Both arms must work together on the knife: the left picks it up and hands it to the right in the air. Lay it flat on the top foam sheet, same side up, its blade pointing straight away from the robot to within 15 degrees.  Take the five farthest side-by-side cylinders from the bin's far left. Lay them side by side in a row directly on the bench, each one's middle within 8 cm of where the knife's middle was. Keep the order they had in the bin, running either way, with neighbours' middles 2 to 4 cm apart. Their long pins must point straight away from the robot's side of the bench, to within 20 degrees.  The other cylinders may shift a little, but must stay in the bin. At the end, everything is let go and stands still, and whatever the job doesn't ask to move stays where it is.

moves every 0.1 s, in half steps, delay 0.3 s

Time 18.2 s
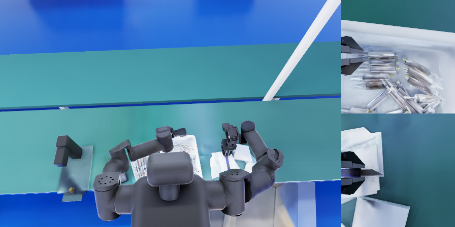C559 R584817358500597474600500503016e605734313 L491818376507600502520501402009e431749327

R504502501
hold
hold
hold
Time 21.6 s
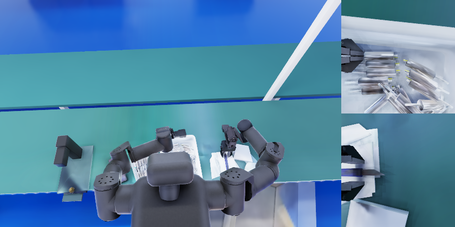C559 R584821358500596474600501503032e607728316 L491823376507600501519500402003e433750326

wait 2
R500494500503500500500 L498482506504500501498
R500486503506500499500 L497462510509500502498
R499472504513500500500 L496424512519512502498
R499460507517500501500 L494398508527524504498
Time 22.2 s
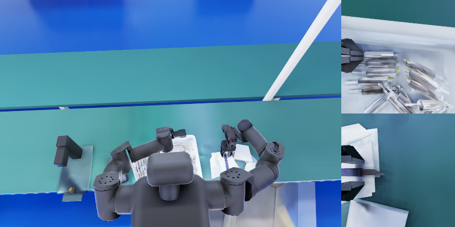C559 R584821358500597475600501503032e608727315 L491822376506600502519501402003e431749327

R501454506519498502527 L473404511523548500498
R501452506520498501527 L452422512517568498498
R499452504520500501519 L408456521507572501498
R499454504518500499505 L401482520499570502498
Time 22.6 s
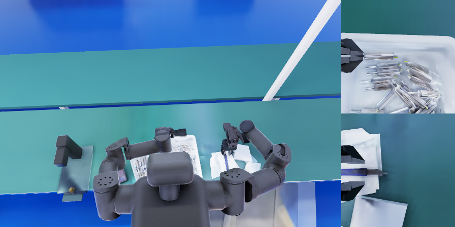C559 R584814360499599485600501503040e613723310 L489806378508599515500515401003e420742328

R499474502510500500500 L424494521499542502498
R499486502506498499500 L424494524496540505498
R500494500 L449496513495534503498
R502490501504500501500 L420496525495536506498e469472490
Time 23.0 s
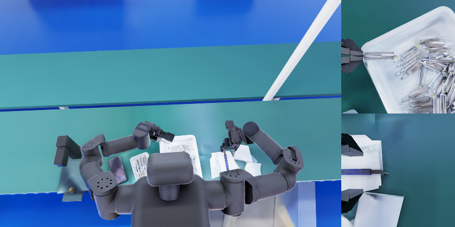C559 R584806361499600497600501503058e619717304 L475801380514598512459517410003e400732327

R502494501 L447496511495536503498e481482492
L419496524497540507498
L443496516496534505498
L420496525497538507498
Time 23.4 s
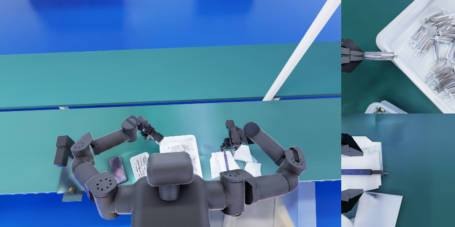C559 R585804361499600500600501503058e620715302 L461801383513599503433511427003e393726325

L446496513496534505498
L426504522497544510498
L421514518497564510498
L436510518498542509498
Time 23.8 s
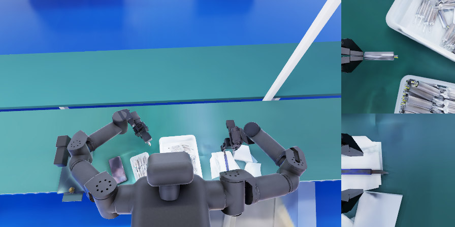C559 R585804361499600500600501503058e620715302 L448800386510599497415507449003e393722327

L457534514499532507498
L468568510500544503498
L476588504497530503498
L490588502497512503498
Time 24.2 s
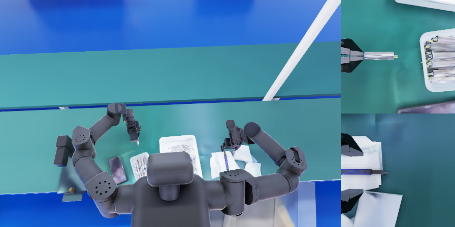C559 R585804361499600500600501503058e620715302 L437805388503600494402501482003e400720333

L498570496
L498546493e527524501
L497518500
L506504499
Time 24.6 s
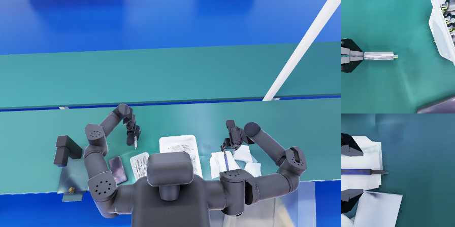C559 R585804361499600500600501503058e620715302 L435822389500600493400500497003e411723338

L503500500
hold
hold
hold
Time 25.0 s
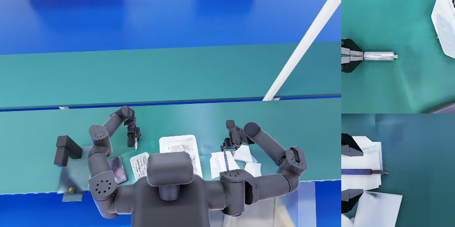C559 R584804361499600500600501503058e620715302 L434824389500600492400500497003e414726338

hold
L500500500
L499502502500500500514
L499502502500500500514
L500484500500500500511
L498466499
L503426503501490498500
L507394503501482498500
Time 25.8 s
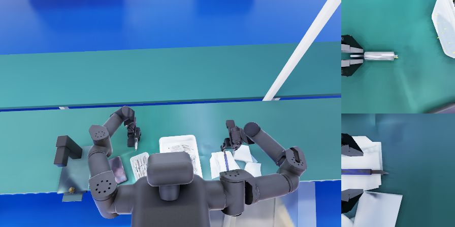C559 R584804361499600500600501503058e620715302 L434824389500600492400500497014e413725338

L531398500504464495500
L556416491505448494500
L587458472503440490494
L564486478502462491494
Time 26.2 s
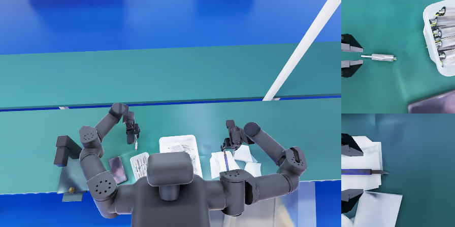C559 R584804361499600500600501503058e620715302 L436806389501600493402500481015e402723333

L572500471503462490500
L548498488505466494500
L575500474505462491500e503540477
L551500487504468495500e505534484
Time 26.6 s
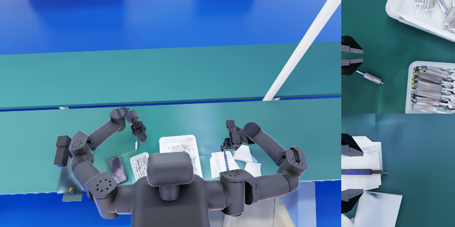C559 R584804361499600500600501503058e620715302 L450800386508600498416506447010e393725326

L579502472505462491500
L554500487505466494500
L584500473506462492500
L556500488505466497500
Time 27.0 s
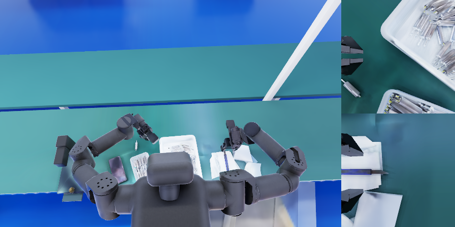C559 R584804361499600500600501503058e620715302 L461800383511599504434511426009e394732322

L588500471505462494500
L554502487505466497500
L581506470502462494500
L580512480506436499500
